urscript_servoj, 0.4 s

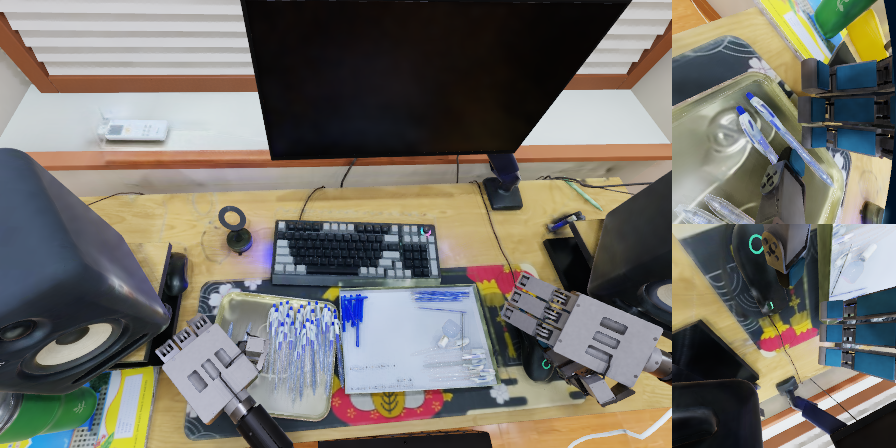R joints 114 -83 42 100 37 -26 136, 422 -169 85, 41 -22 -88, -83 -50 -26, 42, tips -99 -61 139, -103 -117 138, -76 -133 134, -50 -148 131. L joints -112 -76 -9 78 -122 114 -101, 414 446 15, 0 19 -98, 27 95 19, 1, tips -98 75 129, -83 90 116, -51 93 98, -26 106 88. Camera 303 252 722, 49 -6 -87, -4 -100 5
servoj([1.9951, -1.4435, 0.7323, 1.7456, 0.6414, -0.4487, 2.3712]) # right
rq_move(180) # right
set_thumb([-0.099, -0.061, 0.139]) # right
set_index([-0.103, -0.117, 0.138]) # right
set_middle([-0.076, -0.133, 0.134]) # right
set_ring([-0.050, -0.148, 0.131]) # right
servoj([-1.9472, -1.3323, -0.1602, 1.3542, -2.1335, 1.9922, -1.7713]) # left
rq_move(254) # left
set_thumb([-0.098, 0.075, 0.129]) # left
set_index([-0.083, 0.090, 0.116]) # left
set_middle([-0.051, 0.093, 0.098]) # left
set_ring([-0.026, 0.106, 0.088]) # left

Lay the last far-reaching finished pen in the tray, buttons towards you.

rq_move(178) # right
set_index([-0.103, -0.116, 0.138]) # right
set_middle([-0.076, -0.132, 0.134]) # right
rq_move(222) # left
set_thumb([-0.099, 0.072, 0.132]) # left
set_index([-0.089, 0.098, 0.124]) # left
set_middle([-0.063, 0.113, 0.122]) # left
set_ring([-0.035, 0.125, 0.114]) # left
